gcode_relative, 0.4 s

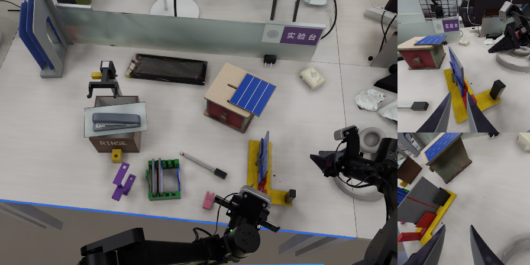R 352 -333 88, 55 60 -57, 41 -80 -44, 39. L 250 -147 104, 86 -45 -25, -47 -88 -3, 25. Camera 1 0 953, 44 0 -90, -1 -100 -1

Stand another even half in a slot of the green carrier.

T1 G91 G1 X39.0 Y9.1 Z16.2 A12.1 B3.7 C-9.9 S40.3
T2 G91 G1 X18.5 Y-33.3 Z9.7 A-2.2 B-1.3 C15.8 S23.5
